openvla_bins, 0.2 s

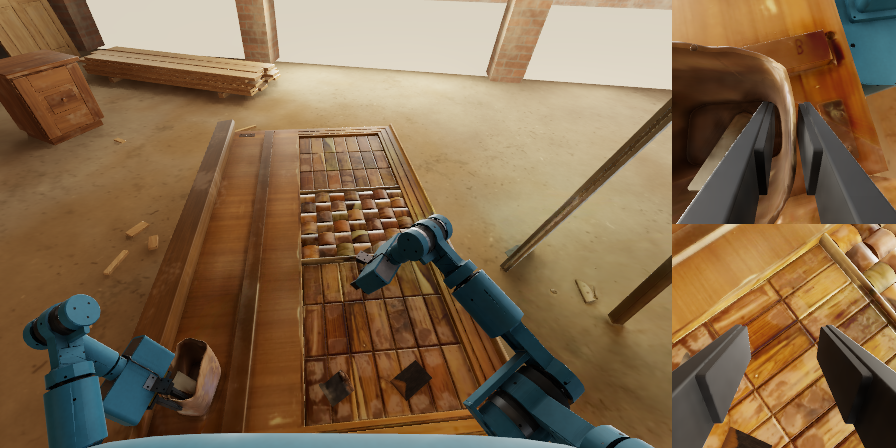R 66 144 849, -44 45 78, 52 -58 63, 43. L -348 389 701, 50 69 53, -15 66 -73, 15. Base. Camera 891, 1 -74 -68

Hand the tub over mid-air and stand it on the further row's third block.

128 128 128 128 128 128 144 129 126 129 130 130 129 0 128 128 128
